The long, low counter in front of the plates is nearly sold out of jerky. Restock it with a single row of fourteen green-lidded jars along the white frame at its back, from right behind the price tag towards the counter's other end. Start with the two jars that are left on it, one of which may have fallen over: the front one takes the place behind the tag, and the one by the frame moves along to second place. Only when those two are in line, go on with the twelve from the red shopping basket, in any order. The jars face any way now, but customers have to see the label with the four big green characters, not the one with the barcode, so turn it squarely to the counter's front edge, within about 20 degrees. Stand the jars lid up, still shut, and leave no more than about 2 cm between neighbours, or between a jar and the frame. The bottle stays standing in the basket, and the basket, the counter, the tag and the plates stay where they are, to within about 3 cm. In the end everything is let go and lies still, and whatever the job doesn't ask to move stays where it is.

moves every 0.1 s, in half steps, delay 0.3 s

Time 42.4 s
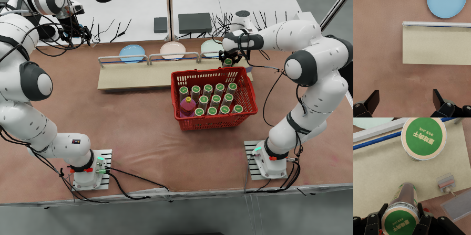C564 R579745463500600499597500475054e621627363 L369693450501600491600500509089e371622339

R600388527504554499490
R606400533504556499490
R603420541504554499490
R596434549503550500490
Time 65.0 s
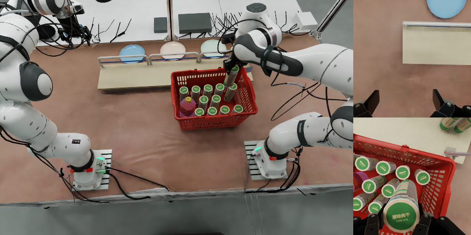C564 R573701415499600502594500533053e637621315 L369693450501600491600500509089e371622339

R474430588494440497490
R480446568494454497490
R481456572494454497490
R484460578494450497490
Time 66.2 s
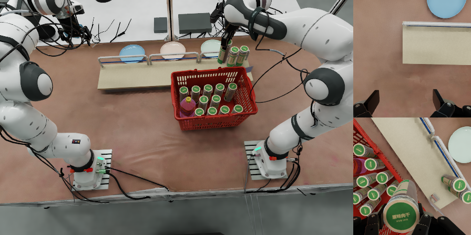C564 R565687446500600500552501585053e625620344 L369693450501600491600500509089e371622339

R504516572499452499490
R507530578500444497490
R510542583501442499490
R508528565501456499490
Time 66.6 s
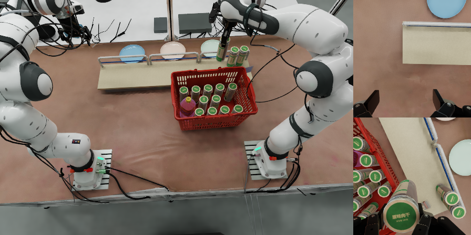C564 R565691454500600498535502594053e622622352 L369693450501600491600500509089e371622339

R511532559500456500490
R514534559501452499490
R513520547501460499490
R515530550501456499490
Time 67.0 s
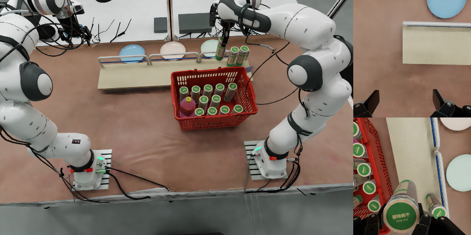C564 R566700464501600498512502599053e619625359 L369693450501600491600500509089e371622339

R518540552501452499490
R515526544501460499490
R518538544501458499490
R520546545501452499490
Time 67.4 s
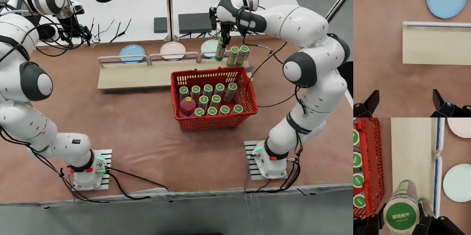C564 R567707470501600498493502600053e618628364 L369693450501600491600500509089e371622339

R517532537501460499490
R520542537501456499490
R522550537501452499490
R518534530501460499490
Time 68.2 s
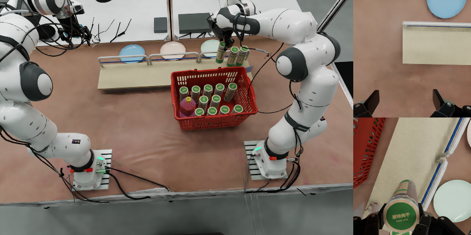C564 R572725481501600498456502590053e617633373 L369693450501600491600500509089e371622339

R521542521501472499490
R515532518501478499490
R513522516501482499490
R510512513501484499490
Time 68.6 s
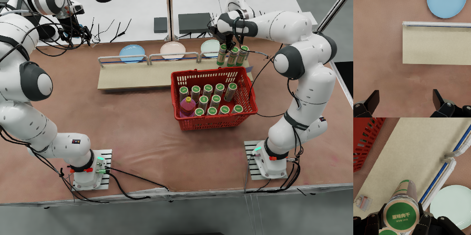C564 R576734485501600498443502582053e617635377 L369693450501600491600500509089e371622339

R508506511501488499490
R508504509501488499490
R508502509500490497490
R507500507500490497490
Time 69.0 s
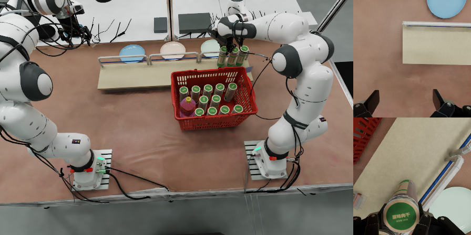C564 R577740486501600498439502579053e617637380 L369693450501600491600500509089e371622339

R507500507501492499490
R507500510501492499490
R507496510501492499490
R506496509501492499490
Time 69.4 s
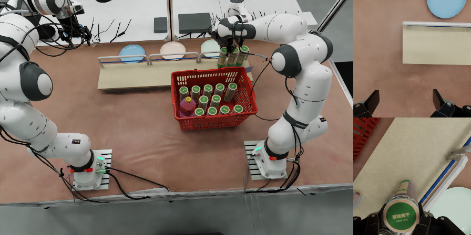C564 R578743487501600498438502578053e617638381 L369693450501600491600500509089e371622339

R506496509501490499490
R504496507501490499490
R504496507501492499490
R506496506501492499490
R506496506501494499490
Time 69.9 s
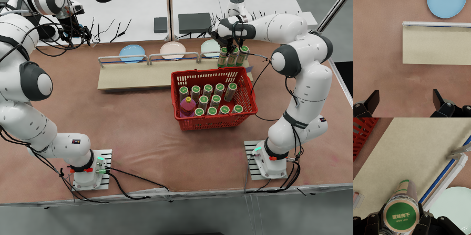C564 R578743487501600499438502578053e617638381 L369693450501600491600500509089e371622339

R504496504
R501496501
hold
R497496500
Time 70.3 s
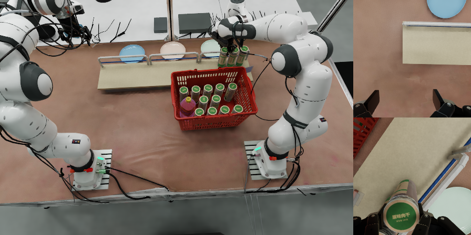C564 R579743488501600499436501577053e617638381 L369693450501600491600500509089e371622339

R497496500
hold
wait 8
R500500497499500499517
R500500497499500499517
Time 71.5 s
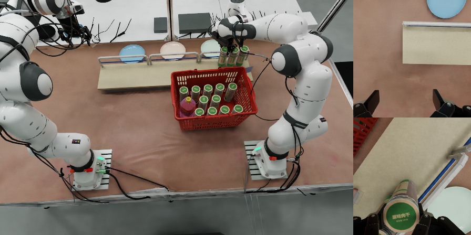C564 R579743488501600500435501576053e617638381 L369693450501600491600500509089e371622339

R500500497499500499517
R500500500499500499514
hold
R501504499
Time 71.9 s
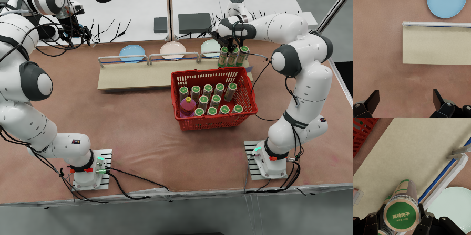C564 R579743488501600499435501576056e617638381 L369693450501600491600500509089e371622339

R501506499
R500506500
R500506500
R500504500
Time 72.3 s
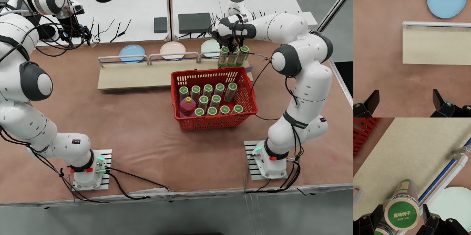C564 R579742488502600499435502576070e617638381 L369693450501600491600500509089e371622339

hold
R499476501
R499450501
R499404501504500499500
R499364499
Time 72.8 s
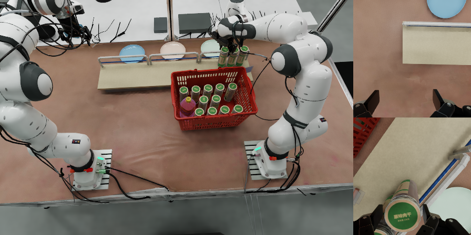C564 R579743488502600499435502576070e617638381 L369693450501600491600500509089e371622339

R501348490506500494500
R503350483506500494500
R507374453506500494500
R509398427506502494500
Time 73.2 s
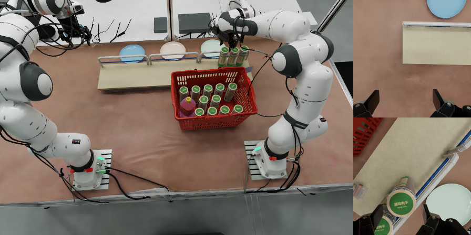C564 R579732490503600500435502576070e618637379 L369693450501600491600500509089e371622339

R513428405506502494500
R516448388506502494500
R519462380506502494500
R520474398504502496500
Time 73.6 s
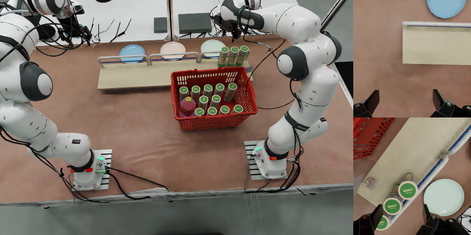C564 R579712486506600503434502575070e619632372 L369693450501600491600500509089e371622339

R520482398506502497500
R522488397506502497500
R522490391508502497500
R517494407508502497500
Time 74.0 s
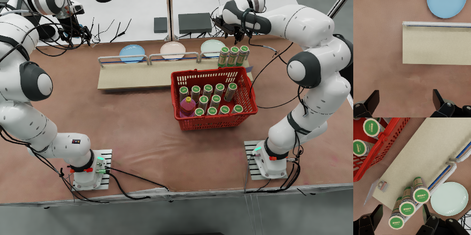C564 R579706475508600504434503575070e621626362 L369693450501600491600500509089e371622339

R517498404510502499500
R519504400510502499500
R522512391508502497500
R520510407508502497500
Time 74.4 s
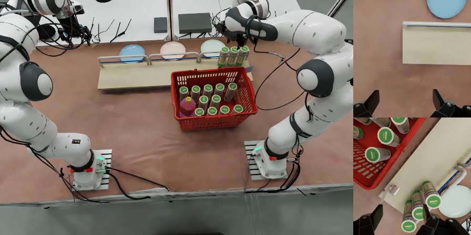C564 R581704461511599505434503575070e625622350 L369693450501600491600500509089e371622339

R520520407508500497500
R519530408510500499500
R520540401510502499500
R517536418510502499500
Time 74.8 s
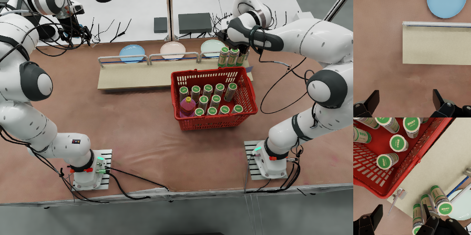C564 R583705449513599506433504575070e628619339 L369693450501600491600500509089e371622339

R519546422510502499500
R519556428510502499500
R519568428510502499500
R517582438510502499500
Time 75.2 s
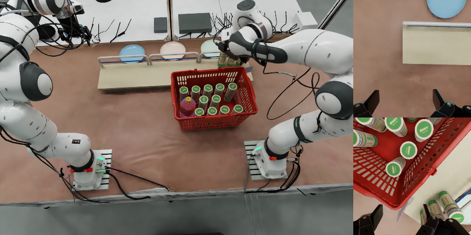C564 R583710439515599508433504574070e630619330 L369693450501600491600500509089e371622339

R516588445510500499500
R514592455510500499500
R513572465508502500500
R511570475508502500500
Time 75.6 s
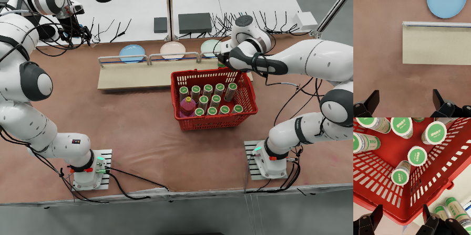C564 R585720431517598511433504574070e632619325 L369693450501600491600500509089e371622339

R509566483507502501500
R507566487506502500500
R506566492
R504560493
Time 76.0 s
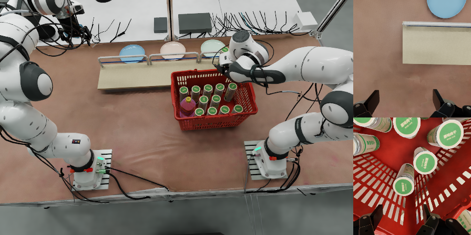C564 R586731427519597513432503574070e632619324 L369693450501600491600500509089e371622339

R503550497
R504542499
R507534499
R507530499504504501500
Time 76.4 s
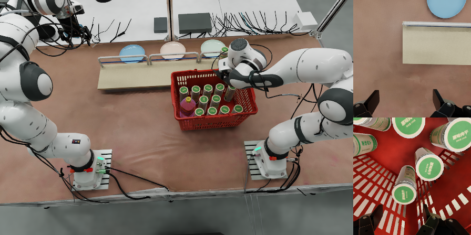C564 R586740425519597515432502573070e630619327 L369693450501600491600500509089e371622339

R508530497504504501500
R508530497504504501500
R510530496
R510524496
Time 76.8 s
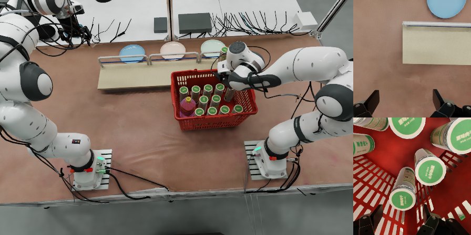C564 R585743425519597515432503573070e629619330 L369693450501600491600500509089e371622339

R508518497
R508512497
R508510497
R508508497
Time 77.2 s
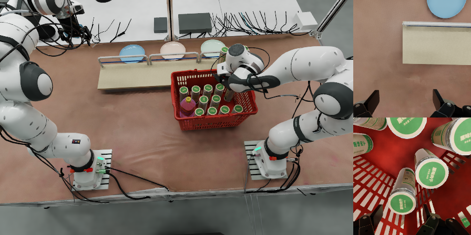C564 R585746425520597515432502573070e628619331 L369693450501600491600500509089e371622339

R508508497
R508508497
R507506496
R506502497
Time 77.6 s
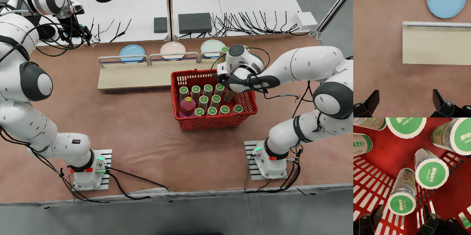C564 R585747425519597515432502574070e628619332 L369693450501600491600500509089e371622339

hold
R500494500
R500494500
R500494500
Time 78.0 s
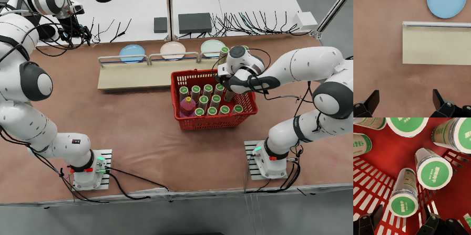C564 R586748425519597516433501574070e628619332 L369693450501600491600500509089e371622339

R500494500
R500494500
R500494500
R500494500
R500496500
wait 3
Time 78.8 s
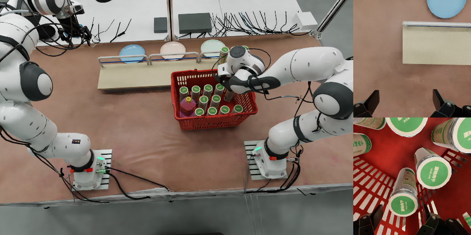C564 R586748425519597516433501574070e628619331 L369693450501600491600500509089e371622339

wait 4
R503512500
R501522501
R500534503
R499542504
R496546507
R493544510
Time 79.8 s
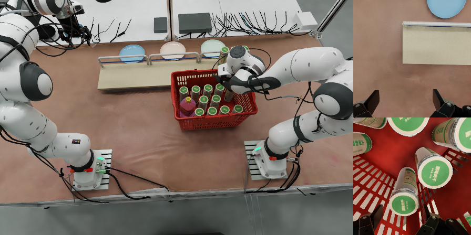C564 R587748425520597516433501574070e628619331 L369693450501600491600500509089e371622339

R491542511
R490540510
R490538510
R491538508
